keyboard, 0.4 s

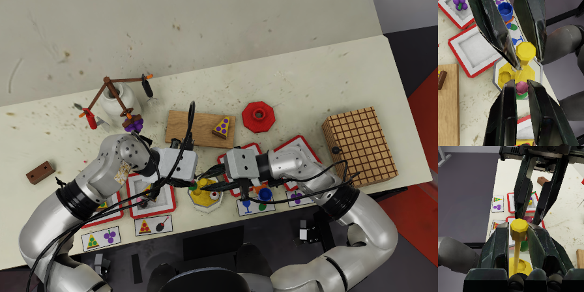R -27 763 157, -94 30 -18, -19 0 98, 15. L -53 778 163, 65 75 -14, -20 -1 -98, 9. Camera 935, 0 96 29, 100 0 0

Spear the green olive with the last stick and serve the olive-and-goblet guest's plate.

R> a1 f13 s1 x6 L> a13 r2 w2 x6
